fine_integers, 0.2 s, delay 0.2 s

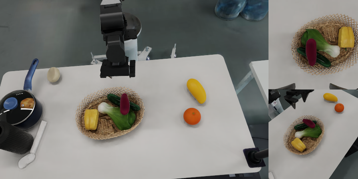R 406 16 204, 39 -2 -92, -5 -100 0, 73. Camera 826 75 879, -46 -1 -89, 5 100 -4
40606,1554,20410,30680,-725,6321,7301

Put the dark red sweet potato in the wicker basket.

40479,1784,20369,30685,-667,6281,7372
